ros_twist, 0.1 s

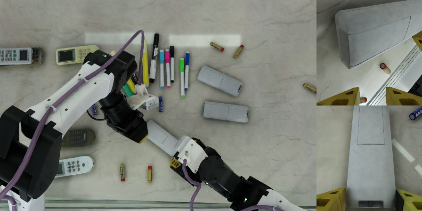R 188 -51 25, 46 60 -65, 79 -62 -2, 44. L 225 64 49, -58 -38 -72, -38 -65 65, 23. Camera 151 -1 847, 20 1 -98, 0 -100 -1

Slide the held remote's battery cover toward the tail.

right_twist: {linear: {x: 0.001, y: 0.003, z: 0.004}, angular: {x: 0.00, y: 0.00, z: 0.00}}
right_gripper: {position: 0.034}
left_twist: {linear: {x: 0.000, y: 0.000, z: 0.000}, angular: {x: 0.00, y: 0.00, z: 0.00}}
left_gripper: {position: 0.023}
